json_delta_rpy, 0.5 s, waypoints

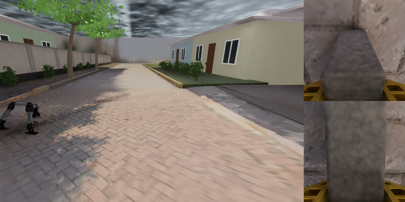R 362 13 85, 16 30 -94, 94 -34 5, 42. L 416 159 86, 3 -6 -100, 94 -34 5, 42. Camera -1555 -2605 1122, 93 22 -28, 23 -97 0

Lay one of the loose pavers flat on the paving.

{"right": {"position": {"x": 1.9, "y": 0.5, "z": -6.0}, "rotation": {"roll": 0.6, "pitch": -0.7, "yaw": -0.6}, "grip": 0.61}, "left": {"position": {"x": -13.0, "y": 3.1, "z": -8.0}, "rotation": {"roll": 1.3, "pitch": 3.6, "yaw": 0.0}, "grip": 0.00}}
